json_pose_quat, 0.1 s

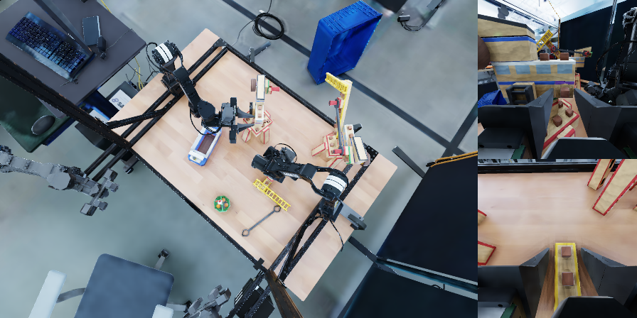R 88 -184 14, 70 0 -71, 1 -100 0, 49. L 60 24 192, 64 -77 2, -77 -64 1, 32. Camera -271 -193 1109, 18 16 -97, 65 -76 0
{"right": {"position": [0.088, -0.184, 0.014], "rotation": [0.000, 0.925, 0.006, 0.379], "gripper": 0.049}, "left": {"position": [0.060, 0.024, 0.192], "rotation": [0.305, 0.636, -0.296, 0.644], "gripper": 0.032}}

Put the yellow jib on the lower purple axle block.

{"right": {"position": [0.088, -0.185, 0.014], "gripper": 0.046}, "left": {"gripper": 0.027}}
